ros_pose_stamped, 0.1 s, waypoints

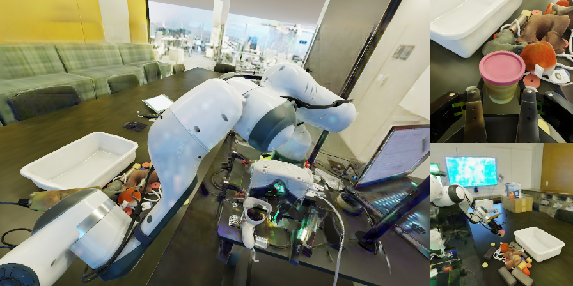R 578 389 96, 42 -68 -60, -85 -53 1, 43. Camera 183 647 634, 16 -83 -53, -95 -28 15
pose: {position: {x: 0.5784, y: 0.3890, z: 0.0955}, orientation: {x: 0.784, y: -0.429, z: 0.389, w: 0.221}}
gripper: {position: 0.0434}

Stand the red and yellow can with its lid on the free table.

pose: {position: {x: 0.5794, y: 0.4032, z: 0.0846}, orientation: {x: 0.797, y: -0.362, z: 0.435, w: 0.212}}
gripper: {position: 0.0036}
